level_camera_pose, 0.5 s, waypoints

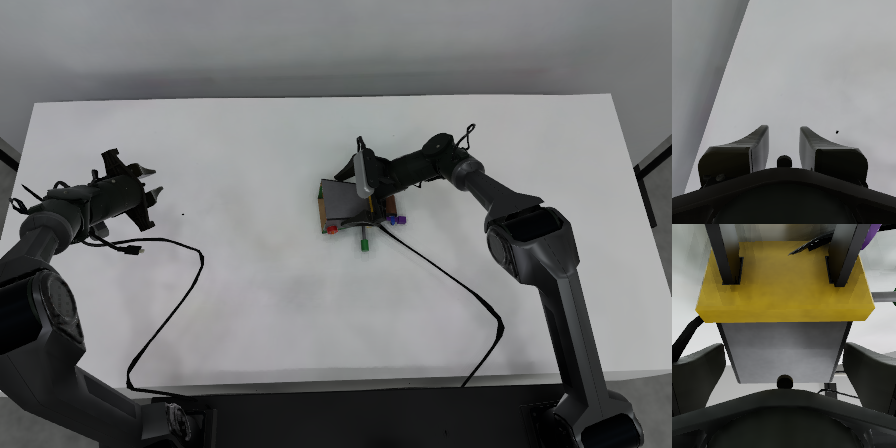R 0 889 417, -81 58 -11, 13 -1 -99, 99. L -355 784 405, 17 77 61, 37 53 -76, 26. Camera 954, -2 93 38, 100 2 0
R500722354419558489513499401099 L411696351517577561537553424026

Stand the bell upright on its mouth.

R497726354420559490513500401099 L411696351517577561537553424025
